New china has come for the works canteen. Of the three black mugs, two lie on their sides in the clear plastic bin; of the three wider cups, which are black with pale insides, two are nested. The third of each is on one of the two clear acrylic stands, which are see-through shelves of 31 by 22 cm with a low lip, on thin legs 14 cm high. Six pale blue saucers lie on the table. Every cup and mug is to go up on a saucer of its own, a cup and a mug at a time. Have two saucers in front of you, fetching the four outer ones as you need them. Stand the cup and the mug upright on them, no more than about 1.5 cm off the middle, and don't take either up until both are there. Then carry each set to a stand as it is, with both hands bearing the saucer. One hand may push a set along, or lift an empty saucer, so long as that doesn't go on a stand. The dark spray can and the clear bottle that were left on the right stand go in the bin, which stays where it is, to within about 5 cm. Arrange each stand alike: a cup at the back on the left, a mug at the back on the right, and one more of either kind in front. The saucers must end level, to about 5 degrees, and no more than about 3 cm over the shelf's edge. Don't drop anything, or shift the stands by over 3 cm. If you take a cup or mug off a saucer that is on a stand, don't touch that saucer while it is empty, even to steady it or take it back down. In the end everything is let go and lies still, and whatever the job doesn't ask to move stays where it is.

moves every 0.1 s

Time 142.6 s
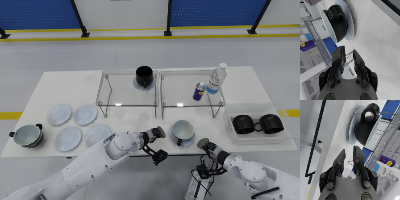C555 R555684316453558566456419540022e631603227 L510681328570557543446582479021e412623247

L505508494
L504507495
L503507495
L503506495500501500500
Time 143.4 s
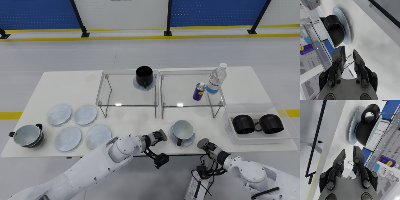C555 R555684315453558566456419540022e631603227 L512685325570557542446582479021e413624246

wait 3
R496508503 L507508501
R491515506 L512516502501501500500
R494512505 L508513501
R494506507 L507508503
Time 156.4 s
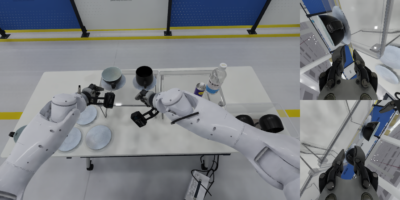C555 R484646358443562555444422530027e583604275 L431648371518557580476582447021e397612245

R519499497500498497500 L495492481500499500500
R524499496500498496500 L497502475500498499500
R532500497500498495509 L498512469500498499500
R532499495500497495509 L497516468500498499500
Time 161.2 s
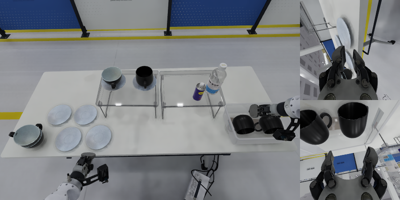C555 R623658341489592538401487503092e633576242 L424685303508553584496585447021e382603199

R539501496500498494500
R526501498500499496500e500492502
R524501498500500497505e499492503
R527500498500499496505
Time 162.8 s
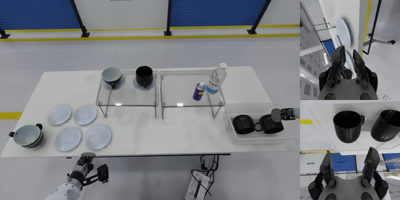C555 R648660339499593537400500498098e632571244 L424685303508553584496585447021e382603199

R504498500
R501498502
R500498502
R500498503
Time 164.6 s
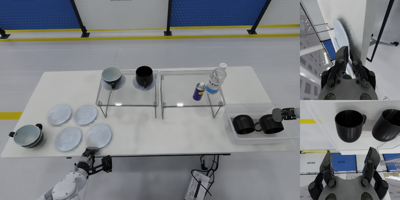C555 R649660339500593537400501498098e632570245 L425691314507552585496585448004e388613203

L501502499
L501502499
L501490500
L501478500
L501468501
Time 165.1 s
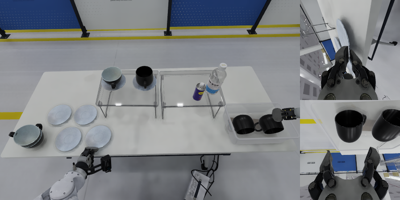C555 R649660339500593537400501498098e632570245 L425687313507553584496585447004e386611203

L501464502
L502477502
L502490503
L501498501
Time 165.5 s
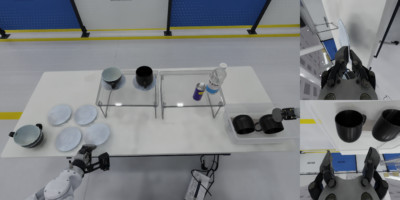C555 R649660339500593537400501498098e632570245 L425680313507553585496585447003e384606203

L501497501
L501497502
L501497502
L500498502
L500498501
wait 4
L515500500500502500497
L530500501500503500497
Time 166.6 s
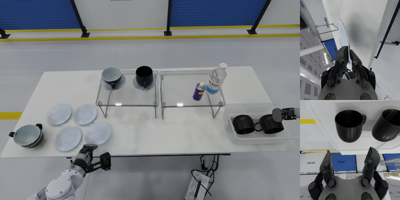C555 R649660339500593537400501498098e632570245 L428680313508553585495585447003e385608203

L538500501500504500497
L538500501500505500497
L538500501500505499497
L538500501500504499497
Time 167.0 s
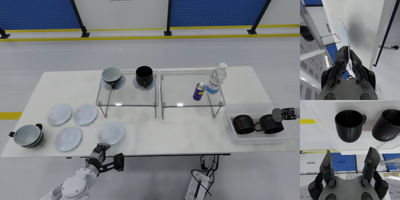C555 R649660339500593537400501498098e632570245 L443680314514553584492585448003e390615205

L524500500
L525500500501503500497
L531501501500504501497
L539501500500505500497
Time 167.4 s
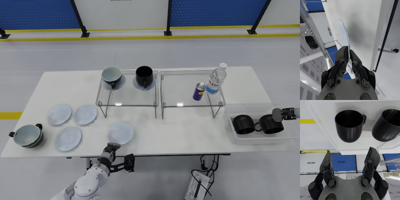C555 R649660339500593537400501498098e632570245 L455680315518553583490585448003e394621207

L524500500500503500497
L523501500500503500497
L531501501500504500497
L539501500500505499497
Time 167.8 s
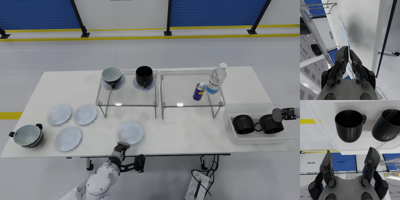C555 R649660339500593537400501498098e632570245 L467680315522553582487585449003e399626210

L524500500
L523501500500503500497
L530501501500504501497
L539501500500505500497
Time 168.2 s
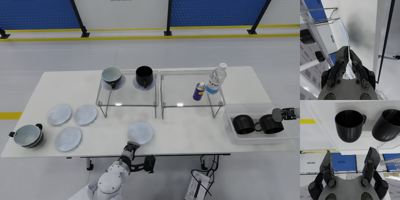C555 R649660339500593537400501498098e632570245 L478680316526553581485585450003e405630213

L524500500
L524501500500503500497
L531501501500504501497
L539500500500505500497
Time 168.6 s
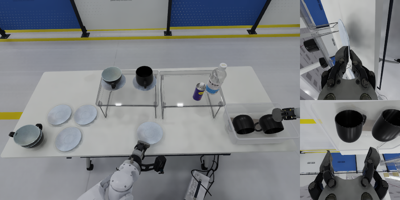C555 R649660339500593537400501498098e632570245 L490680316530553580482585451003e411634216

L524500500
L523501500500503500497
L531502501500504501497
L539500500500505500497
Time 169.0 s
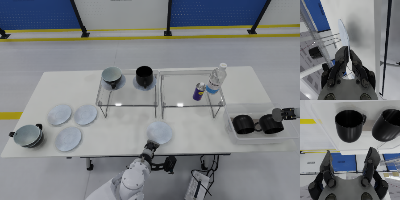C555 R649660339500593537400501498098e632570245 L500681317533553578480585451003e417636220

L525500500
L523501500500503500497
L531502500500504501497
L540500499500505500497
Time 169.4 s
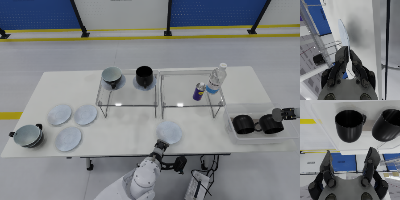C555 R649660339500593537400501498098e632570245 L513681317537553576478585452003e425638224

L525500499500503500497
L520501500500503500497
L524502500500503501497
L527507499500504500497
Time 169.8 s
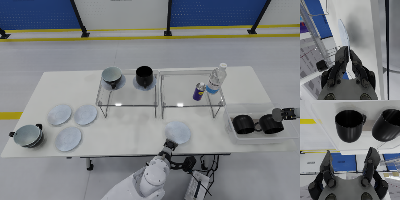C555 R649660339500593537400501498098e632570245 L523681317541553575476585453003e432639227

L523512499501503500497
L512512500
L507511499
L503513500
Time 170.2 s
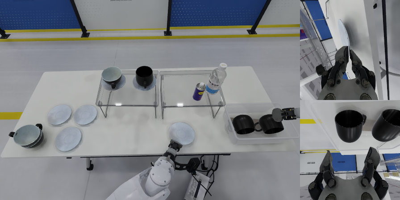C555 R649660339500593537400501498098e632570245 L527686318542552575476585454003e436640229

L502512499
L502509499
L502509499
L501511498
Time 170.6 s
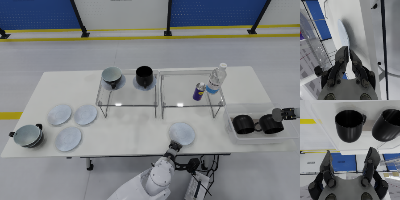C555 R649660339500593537400501498098e632570245 L528689318542551575476586455004e437640229

L500512497
L500509497
L499505495499501501519
L497501493499501501519
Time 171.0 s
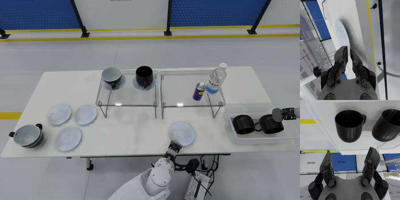C555 R649660339500593537400501498098e632570245 L528690318542551575476586455013e437640229

L498500494499501501514
L500501496
L500502497
L500503497
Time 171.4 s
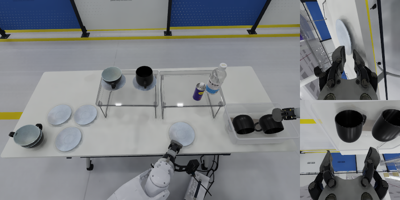C555 R649660339500593537400501498098e632570245 L528689317542552574475586455021e436640229

L500503497
L500503498
L500502499
hold
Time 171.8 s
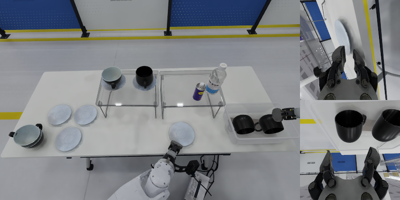C555 R649660339500593537400501498098e632570245 L528690317542552574475585454021e436640228

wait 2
L495495493
L491490486
L486480481
L482472479500499499500
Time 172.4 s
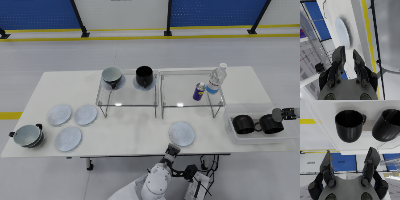C555 R649660339500593537400501498098e632570245 L523685310542553574474585454021e430639224

L474480488500497499500
L468491496500496499500
L463498500501495500500
L476497500501497499500
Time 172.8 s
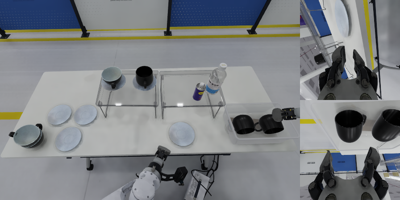C555 R649660339500593537400501498098e632570245 L510682308538553576477585453021e420637218

L476499499500497500500
L469498500500496500500
L462500500500495500500
L475499501501496499500
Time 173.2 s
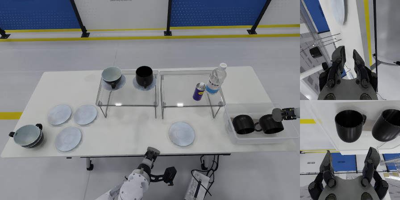C555 R649660339500593537400501498098e632570245 L498682307534553578480585451021e413634214

L476499501501496500500
L469498500500496500500
L462499500500495500500
L475499501500497500500
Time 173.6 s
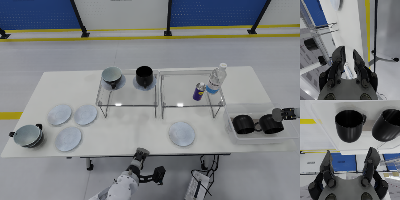C555 R649660339500593537400501498098e632570245 L486683306529553580482585450021e406631211

L476500500500497500500
L469498500501496499500
L463500500501495500500
L476499500500497500500
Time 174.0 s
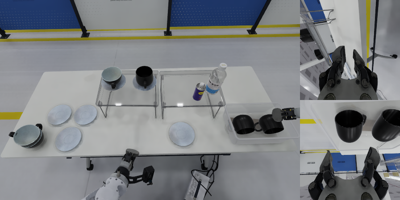C555 R649660339500593537400501498098e632570245 L474683306525553581485585450021e400626207

L476499500500497500500
L469498501501496500500
L463500500500495500500
L476499500500497500500
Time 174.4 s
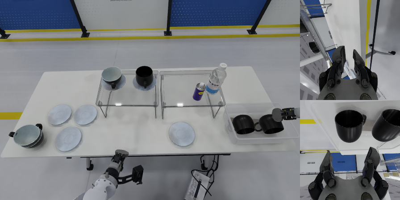C555 R649660339500593537400501498098e632570245 L463683305521553582488585449021e395621205

L476499500501497500500
L469499500501496499500
L462500500500495501500
L475499501
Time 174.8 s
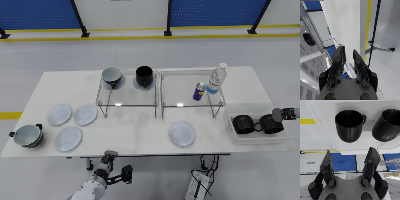C555 R649660339500593537400501498098e632570245 L451684304516553584491585448021e390615203

L476499500500497500500
L469499500500496499500
L463500500501496500500
L475500500
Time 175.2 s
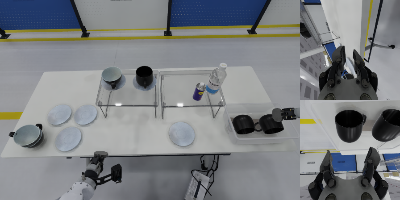C555 R649660339500593537400501498098e632570245 L438684304512552585494585448021e385609202

L475501500500497501500
L469500500500495500500e493488495
L462500500500495501500
L475500500
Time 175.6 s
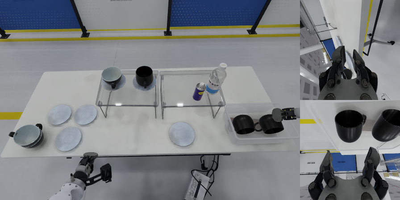C555 R649660339500593537400501498098e632570245 L426684303506553585497585447021e382603201

L475499501500497500500
L469499500501496499500
L461500500501495501500
L475501500500497501500
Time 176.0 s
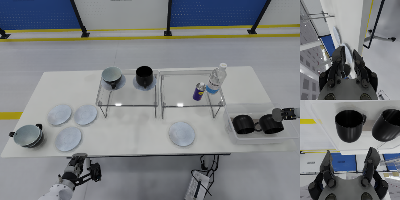C555 R649660339500593537400501498098e632570245 L414684302502552585500585448021e380598201

L475500501500497501500
L469499500500496500500
L464500500500496500500
L475500500
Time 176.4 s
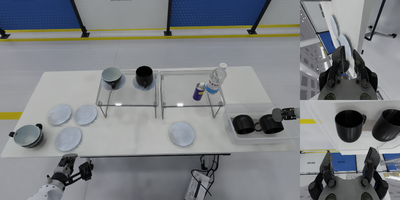C555 R649660339500593537400501498098e632570245 L402685302498553585503585447021e378593202

L479500500500498501500
L481499501501497501500
L482499501
L486499501500498500500
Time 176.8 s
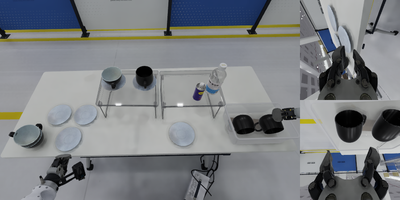C555 R649660339500593537400501498098e632570245 L395685301494553585504585448021e377591202

L488499501
L491498501
L491499501
L492499501501499500500
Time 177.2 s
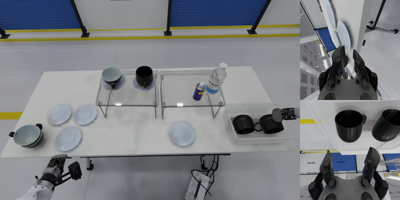C555 R649660339500593537400501498098e632570245 L392685301494553585505585447021e377589203

L492499501
L493499501
L495499502
L498498502
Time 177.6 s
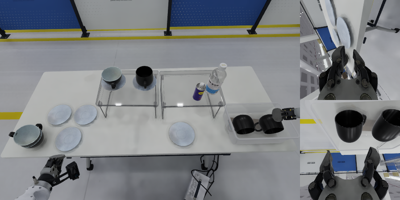C555 R649660339500593537400501498098e632570245 L389685301493553585505585448021e377589203

L500498501
L500498501
L501498502
L501498502
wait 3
R500510500 L500507506500499500500
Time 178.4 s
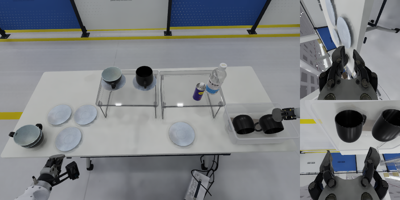C555 R649660339500593537400501498098e632571245 L389685302493552585505585448021e377590203

R500521499 L500514511
R500529497 L499515515
R501531497 L498511519
R501528497e491507516 L498506518
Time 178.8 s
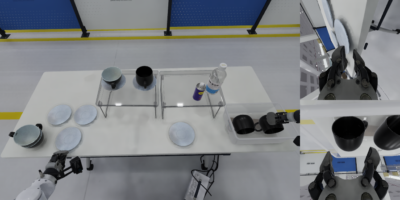C555 R648670340499593538400500498098e630574249 L389690308492552585506585448021e380599202

R502526497e491506515 L498503514
R505524496 L499504509499500500478
R503524497 L500506506499500500478
R502524498 L500505502500500500490
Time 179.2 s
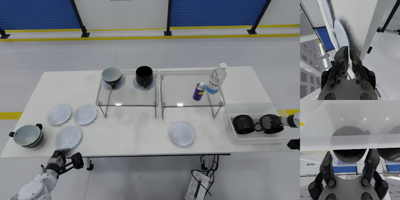C555 R649680339499593537400500498098e626577254 L388691312492552585506585448004e382602203

R501523498 L500503499
R502513498 L500503498
R502505498 L500502498
R502502498499500499460 L500491498
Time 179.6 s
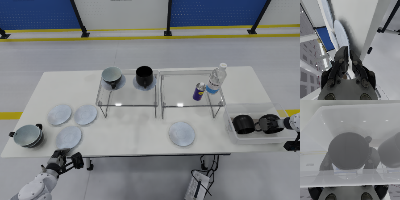C555 R648684339499593537400500497098e625580256 L388691312492553585506585448004e381601203

R502502498499500499460 L500479499
R502502498499500499460 L500469501
R502502498499500499460 L501467501
R502502498499500500460 L502479501
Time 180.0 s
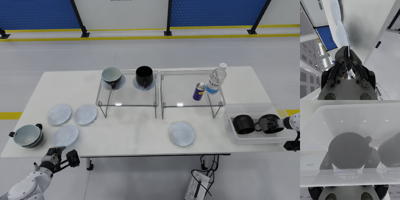C555 R649684339500593537400501497098e624580256 L388681311492553584506585447003e377592205

R502502498 L502493501
R502492498
R501482497
R501468501
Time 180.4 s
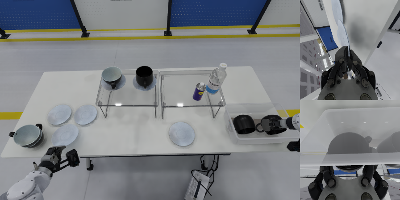C555 R650680337500594535400501497098e626577254 L388679312492553585506585447003e377590205

R499461505
R497471506
R497475505e503484495
R498476503e502483495
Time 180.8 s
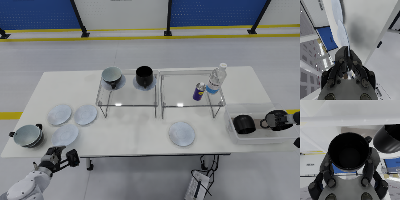C555 R649671338500594535400501497098e629572250 L388679312492553585506585447003e377590205

R500475504
R499481503
R498484503
R499486503
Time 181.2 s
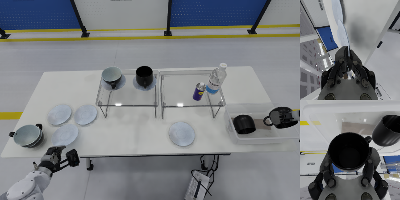C555 R649663338500594535400501498098e630568248 L388679312492553585506585448003e377590205

R499487504
R499488503
R499489503
R499489503e499490501
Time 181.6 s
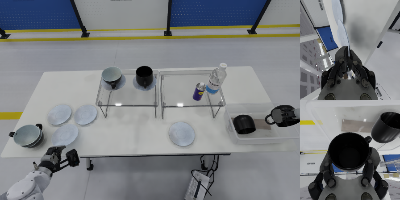C555 R649660338500594535400501498098e630567247 L388679312492553585506585448003e377590205

R499489503e498489501
R499492503
R498495503
R498496503
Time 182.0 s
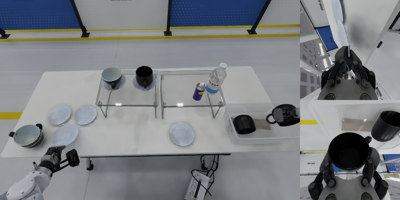C555 R650658338500594535400501498098e630564247 L388679312492553585506585448003e377590205

R498496503
R498496503
R499497503
R499498502
